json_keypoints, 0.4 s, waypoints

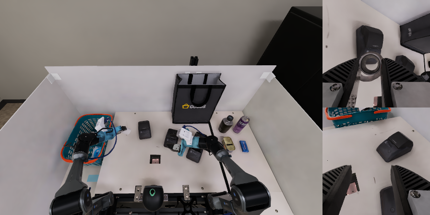R 292 -57 328, 32 82 -48, 94 -35 1, 54. L 354 231 339, 63 -49 -61, 3 -77 64, 26. Camera -78 -1 1063, 64 -1 -76, -1 -100 0
{"right": {"points": [254.0, -155.9, 385.3, 257.4, -44.4, 327.8, 326.4, -70.4, 328.6]}, "left": {"points": [278.7, 289.4, 411.9, 354.6, 213.6, 353.4, 353.1, 248.8, 323.9]}}

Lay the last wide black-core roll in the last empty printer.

{"right": {"points": [231.4, -147.6, 383.7, 233.7, -28.4, 345.0, 302.3, -53.6, 340.4]}, "left": {"points": [267.1, 240.9, 422.7, 332.9, 158.4, 364.7, 333.4, 171.7, 349.8]}}
